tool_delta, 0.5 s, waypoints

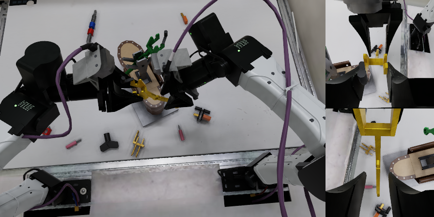R -1 592 236, -82 52 -23, -22 9 97, 39. L -67 521 230, 96 20 18, 20 -9 -98, 35. Camera 804, -1 94 33, 100 1 0

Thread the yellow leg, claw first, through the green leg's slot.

R499499463500499501501 L504500499500501500465
